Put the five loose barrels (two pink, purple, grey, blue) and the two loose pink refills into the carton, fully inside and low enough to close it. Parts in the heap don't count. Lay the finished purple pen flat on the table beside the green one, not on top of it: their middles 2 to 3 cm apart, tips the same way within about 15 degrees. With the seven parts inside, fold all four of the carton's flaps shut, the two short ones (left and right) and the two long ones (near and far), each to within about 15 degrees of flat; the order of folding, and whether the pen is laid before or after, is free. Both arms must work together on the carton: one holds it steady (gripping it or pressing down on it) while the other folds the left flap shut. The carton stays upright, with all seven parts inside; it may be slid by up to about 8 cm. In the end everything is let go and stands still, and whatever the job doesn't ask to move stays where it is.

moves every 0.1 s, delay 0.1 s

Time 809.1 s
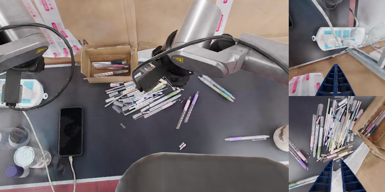C573 R520676318487599510432483571016e584596277 L414662317456590506410456494000e408572265

R559524481495476490500
R554531482495477490500
R538530486496485493500
R526524490498493496500
R512513495
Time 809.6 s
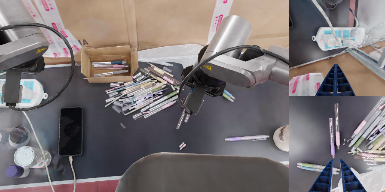C573 R545688311500600501409500542016e595597272 L414662317456590506410456494000e408572265

R506505497
R501501500
hold
R499511500
R499520500500502501500
R498522498
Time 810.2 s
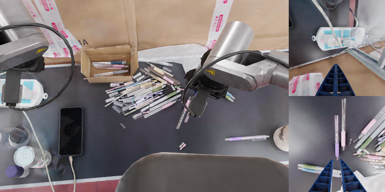C573 R547692310501600501409500541016e596599271 L414662317456590506410456494000e408572265

R499518498
R498512499
R499509499
R498505499
R499503499
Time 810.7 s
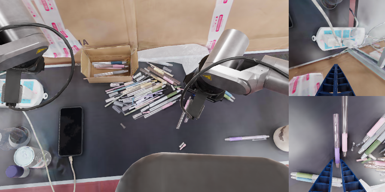C573 R547698310500600501409500542016e595602271 L414662317456590506410456494000e408572265

R498502499499499500484
R498502499499499500484
R498502498500500500492
R498502498500500500492
R498502498499500500492e498497502
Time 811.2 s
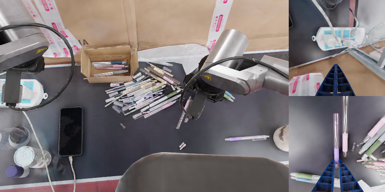C573 R547699310501600501409500542009e594602271 L414662317456590506410456494000e408572265

R499501498e498497502
R499501498
R499502498
R499501499
R499501499
R499501499
R494488500500503501492
R490475502501505502492
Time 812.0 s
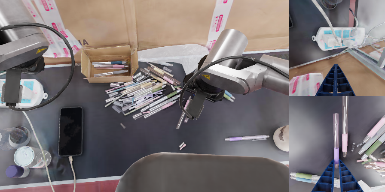C573 R547698310501600500409501542009e594601272 L414662317456590506410456494000e408572265

R480457510503513504492
R475447515504522506492
R460450519504524507492
R452458522504524507492
R442471523504523508492
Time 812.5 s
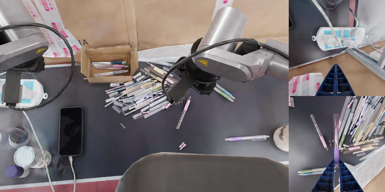C573 R534679314493600504428492569009e590594274 L414662317456590506410456494000e408572265

R439480524504523508492
R438486524504524507492
R437486524504524507492
R437488524504523507492
R437491525504524507492
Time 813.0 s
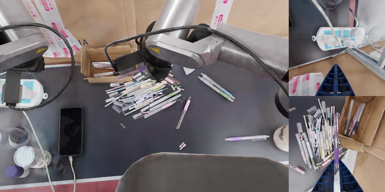C573 R504672325485598515467480592009e569594280 L414662317456590506410456494000e408572265

R448514522504521506492
R460535518503518506492
R482548510501511503492
R495549505500504500492
R502537503
